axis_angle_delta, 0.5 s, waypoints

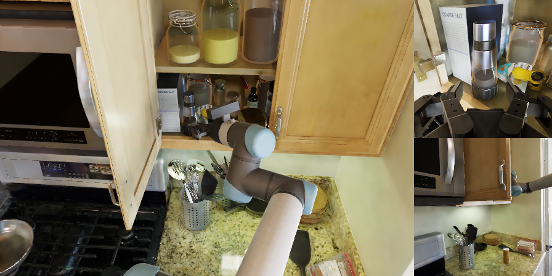R 728 82 584, 74 58 -35, 62 -78 0, 63. Camera -117 -5 1166, 80 7 -60, 8 -100 0

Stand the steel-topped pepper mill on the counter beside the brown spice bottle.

position: 5.3 4.1 -0.4; rotation: -0.10 -0.28 -0.95 0.1; gripper: 6.3
